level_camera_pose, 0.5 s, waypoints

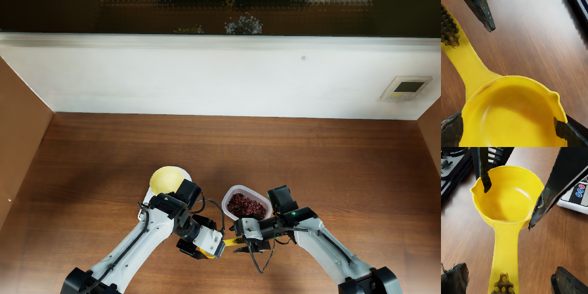R 41 813 149, -84 52 -16, -19 -1 98, 56. L -35 812 133, 51 82 -25, -43 -1 -90, 63. Camera 941, 0 87 50, 100 0 0
R510703287416552484481499598056 L491703283551582475457499410063

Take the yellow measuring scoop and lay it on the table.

R511705287417553484482501598055 L491703283551582475457499410052
